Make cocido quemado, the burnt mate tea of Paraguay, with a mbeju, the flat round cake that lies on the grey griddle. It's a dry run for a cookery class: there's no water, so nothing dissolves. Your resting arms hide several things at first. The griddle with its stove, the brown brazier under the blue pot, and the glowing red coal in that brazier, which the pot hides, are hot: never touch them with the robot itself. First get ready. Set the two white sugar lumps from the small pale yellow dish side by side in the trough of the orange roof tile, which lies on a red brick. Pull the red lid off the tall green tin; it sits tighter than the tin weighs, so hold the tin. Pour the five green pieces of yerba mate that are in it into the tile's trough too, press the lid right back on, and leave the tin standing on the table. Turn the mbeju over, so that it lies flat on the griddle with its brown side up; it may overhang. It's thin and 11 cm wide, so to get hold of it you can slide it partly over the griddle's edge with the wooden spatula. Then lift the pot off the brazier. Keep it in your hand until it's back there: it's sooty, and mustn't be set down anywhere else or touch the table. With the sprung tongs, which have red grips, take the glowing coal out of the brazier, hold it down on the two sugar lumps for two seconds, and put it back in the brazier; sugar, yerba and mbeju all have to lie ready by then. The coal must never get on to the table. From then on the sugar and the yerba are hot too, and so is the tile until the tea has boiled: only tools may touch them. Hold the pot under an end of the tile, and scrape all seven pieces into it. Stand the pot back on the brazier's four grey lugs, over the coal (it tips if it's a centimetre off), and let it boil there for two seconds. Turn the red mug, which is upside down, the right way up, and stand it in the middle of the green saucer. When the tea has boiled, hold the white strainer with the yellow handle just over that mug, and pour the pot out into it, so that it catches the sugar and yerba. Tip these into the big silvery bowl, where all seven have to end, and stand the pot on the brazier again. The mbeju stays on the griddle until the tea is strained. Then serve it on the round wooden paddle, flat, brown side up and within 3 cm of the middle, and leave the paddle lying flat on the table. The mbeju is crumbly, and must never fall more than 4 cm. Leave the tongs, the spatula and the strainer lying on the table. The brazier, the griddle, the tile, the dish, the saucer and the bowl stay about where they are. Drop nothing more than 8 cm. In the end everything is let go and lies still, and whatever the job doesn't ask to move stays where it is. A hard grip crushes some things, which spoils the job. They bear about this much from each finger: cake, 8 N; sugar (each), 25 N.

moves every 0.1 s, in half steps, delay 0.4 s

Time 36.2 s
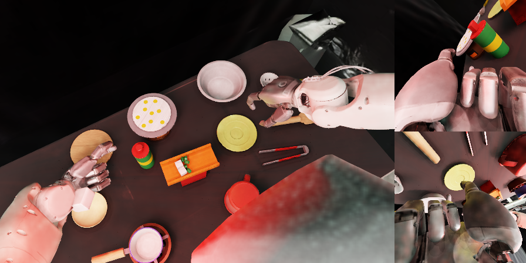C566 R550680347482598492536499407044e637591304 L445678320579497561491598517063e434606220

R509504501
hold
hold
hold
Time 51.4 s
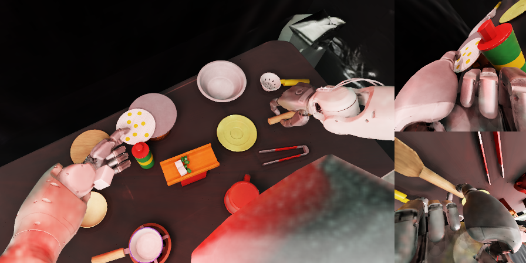C566 R567692351494600498534500406017e642598298 L455680333575491566502599512032e441606234

hold
hold
L500500500500500500486
L500500500500500500486
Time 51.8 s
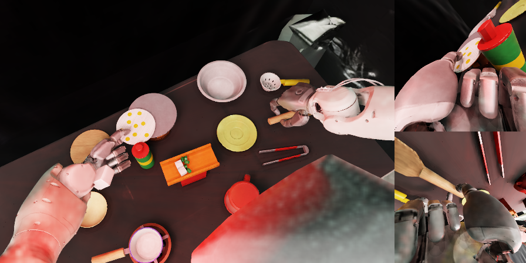C566 R567692351494600498534500406017e642598298 L455680333575491566502599512023e441606234

hold
hold
hold
hold
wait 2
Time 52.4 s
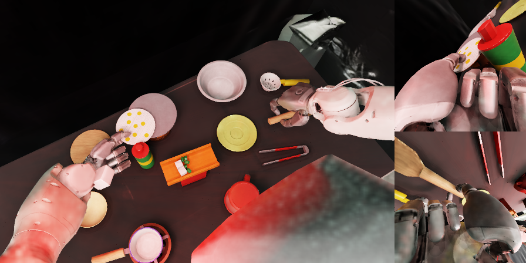C566 R567692351494600498534500406017e642598298 L455680333575491566502599512006e441606234

hold
hold
hold
L500500500500500500528
L500500500500500500528
L500500500500500500515
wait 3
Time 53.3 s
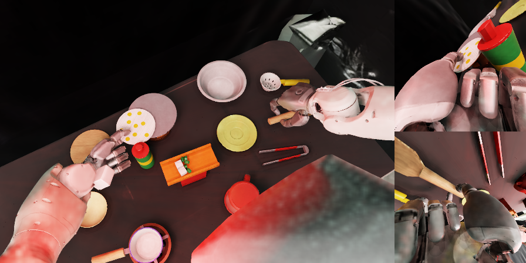C566 R567692351494600498534500406017e642598298 L455680333575491566502599512024e441606234

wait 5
L500500500500500500494
L500500500500500500494
hold
hold
hold
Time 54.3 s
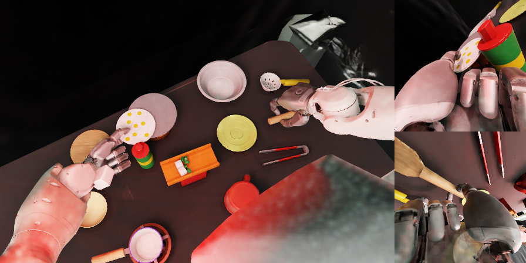C566 R567692351494600498534500406017e642598298 L455680333575491566502599512031e441606234

hold
L500500500500500500494
L500500500500500500494
hold
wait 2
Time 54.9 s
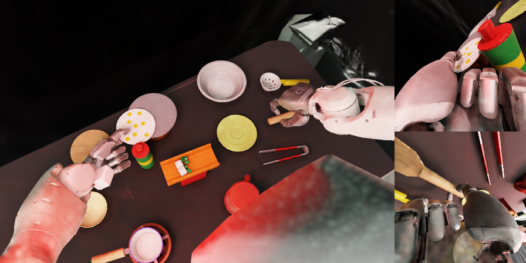C566 R567692351494600498534500406017e642598298 L455680333575491566502599512026e441606234

hold
L500500500500500500487
L500500500500500500487
hold
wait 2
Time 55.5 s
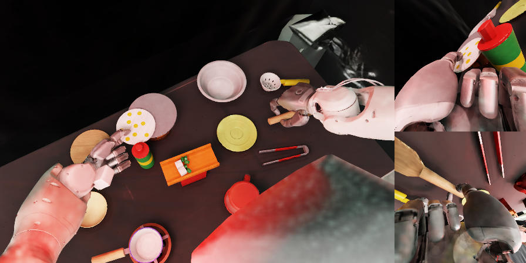C566 R567692351494600498534500406017e642598298 L455680333575491566502599512016e441606234

hold
hold
hold
hold
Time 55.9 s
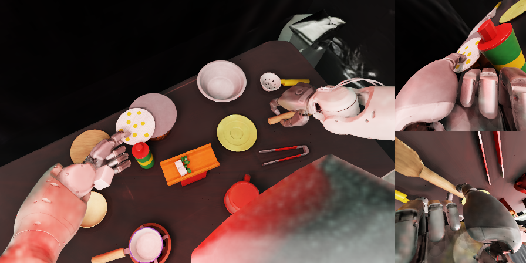C566 R567692351494600498534500406017e641598299 L455680333575491566502599512005e441605234

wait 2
R500514500 L500482500497504505500
R500526500 L500462500494508510500
R499530497 L496456502485516526500
R499530497 L499460502474526540500
R500518500500500500532 L501456505482532550500
R500504500500500500532 L503458506491536555500
R500500500500500500524 L505464508499538557500
L505466508507540555500e534424529
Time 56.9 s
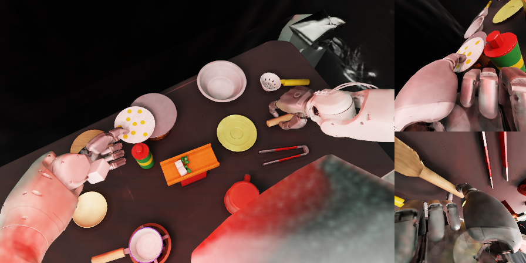C566 R567697351494600498534500406017e640599300 L455673332581508558489599503005e440596235

L506468506512542554500e536430526
L507470504516544551500
L507476504518546548500
L507478504519548546500
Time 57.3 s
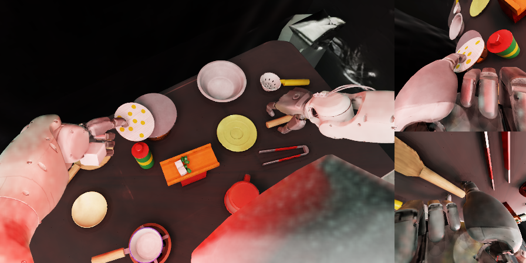C566 R567699351494600498534500406044e639600300 L455666333583545534450587506005e444581240

L507480504521550543500
L507484504523550539500
L507488504525552536500
L505490503525554536500
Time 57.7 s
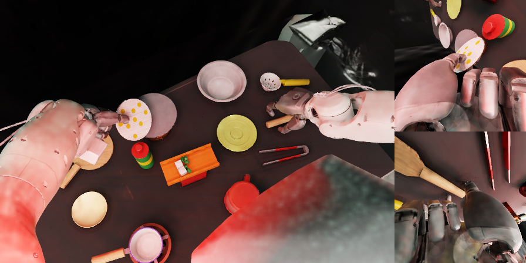C566 R567699351494600498534500406044e639600300 L456660334568571515429560536005e450569244

L506492501526554534500
L506494501527554532500
L504496500527556530500
L506498501528558528500
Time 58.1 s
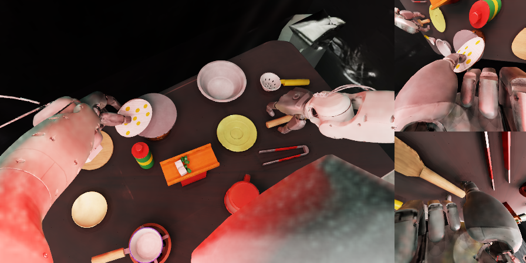C566 R567699351494600498534500406044e639600300 L458657335549587507437530572005e454563245

L504500500530556524500e488516497
L503502499529556522500e480524495
L501504498533556519500
L503506499535556519500
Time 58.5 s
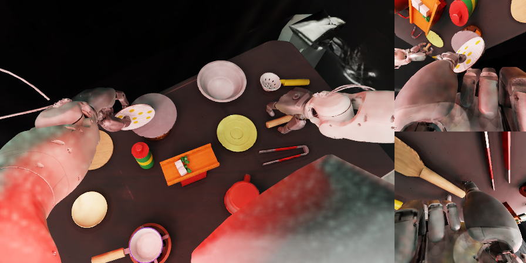C566 R567699351494600498534500406044e639600300 L459656335530595509469500595005e456562246

L501510498539552516500
L499512497544550512500
L497520494552536503500e457574479
L495524492559522495500e428612441
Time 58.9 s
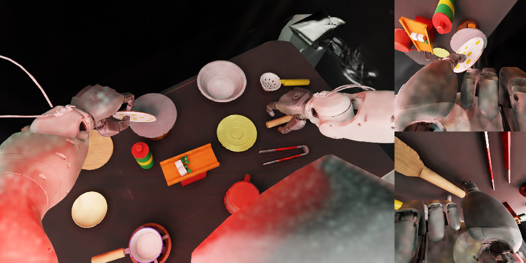C566 R567699351494600498534500406044e639600300 L459656335520595522514475596005e453567245

L492528493556498484500
L487530495555480477500e441680387
L485528494545474475500e476674395
L479524492537472477500e505658408
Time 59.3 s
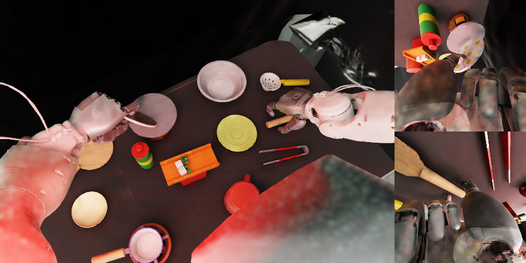C566 R567699351494600498534500406044e639600300 L460659335525584548544446572005e447581242

L477518491522480487500e510594443
L483512493508490495500e505536475
L497500498
hold
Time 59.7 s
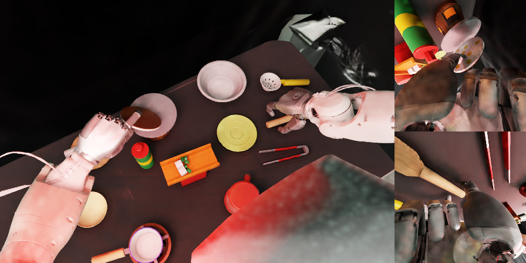C566 R567699351494600498534500406044e639600300 L461664335530561573530421553005e438607227

hold
hold
R500482500 L502504501506500494500
R500464500 L504508500514500488500
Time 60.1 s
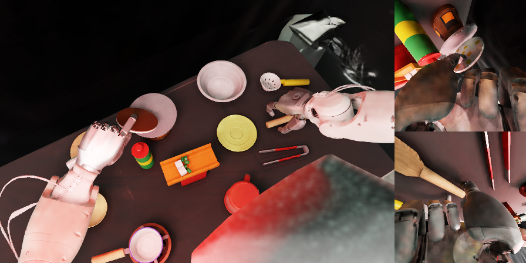C566 R567699351494600498534500406044e639600300 L459666334528555579524417550005e439619220

R501458503 L504522498510500492500
R502458501 L501530498
R502474501 L502516501501500498526
R501492503 L503504499501500498526
L503500499500500500514
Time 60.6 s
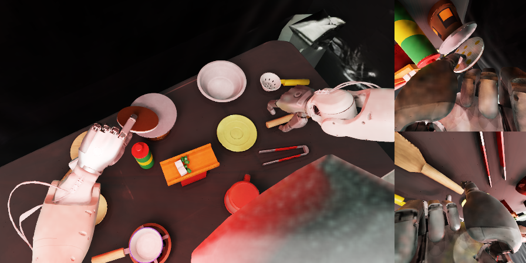C566 R567694351494600498534500406044e641599299 L459667334530549582520413545005e444627219

hold
hold
hold
hold
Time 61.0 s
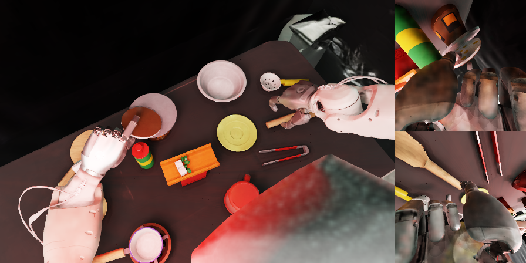C566 R567690351494600498534500406044e643597298 L459670334530548582519412544028e448632219

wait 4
L496514500496500500500
L494528499490500501500
L496532500488500505500
L496532500488500505500
L493528496489500503500
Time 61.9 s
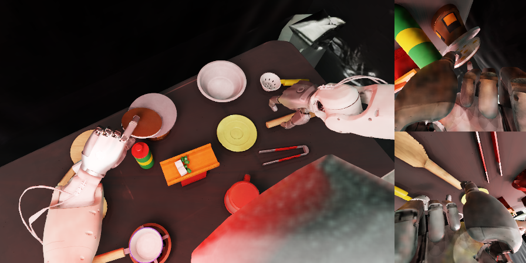C566 R567690351494600498534500406044e643597298 L459670333530549582519413545029e448632219

L492528493491500504500e494488510
L483518478e483486493
L472504465
L469502458
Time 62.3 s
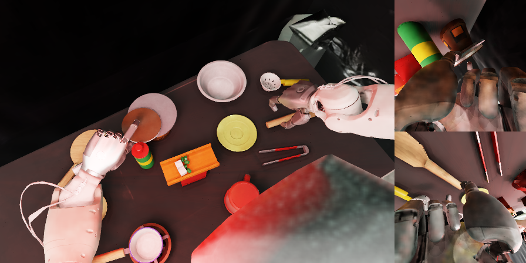C566 R567690351494600498534500406044e643597298 L458677333529557577521418552029e449632220

L471500459
L484500476
L494500494
hold
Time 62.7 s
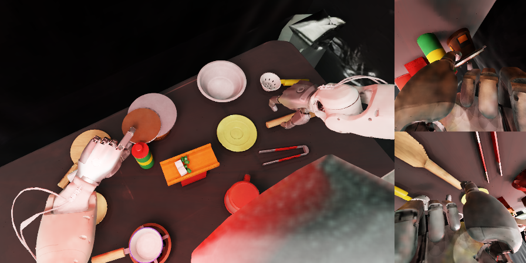C566 R567690351494600498534500406044e643597298 L454680328528559575522420555029e446630218

hold
hold
R486492496490506494500 L500478484490494497500
R470482492478514487500 L500460468482488492500
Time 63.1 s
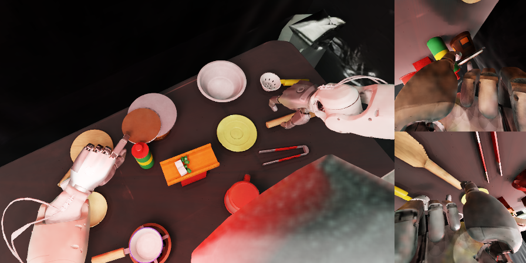C566 R567690351494600498534500406044e642597298 L451681324528560575522420555029e443629213

R450472478468520479505 L493448440472480488505
R441470465461526475505 L496438421464476486505
R462480434474522480508 L494446396459476487507
R501492415490518485506 L496456381457476486505
R500496444496510491500 L495480430475486492500
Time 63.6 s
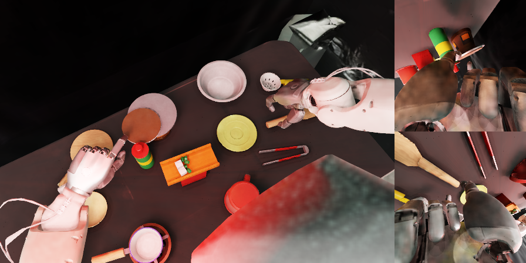C566 R563687349501599486526486404045e639597301 L452674319526565571515424564030e438625204

R541500450521504501500e445352523 L496492428476488493505
R585508443541498510500e442348508 L506492392463482488500
R594510446545494515500e418366510 L501502373459482487506
R590506458543492518500e363390519 L502510374459484487500
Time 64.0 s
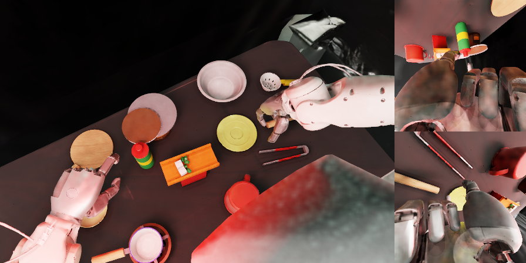C566 R555686335508594468513467407053e629591309 L451664299523580555496444583036e431609180

R561496480528494512500e386432516 L505518382458486492500
R534492494516496505500e426464507 L505522389458488492500
R507496500 L505520412465492493500
L506516434470494496500
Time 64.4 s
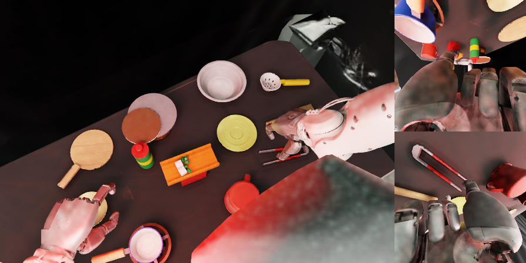C566 R563689325503599485516485403053e617571313 L453663277526590535482468593043e433596166

L503508467485498498500
Re488496500 L499502490
Re487496502
hold
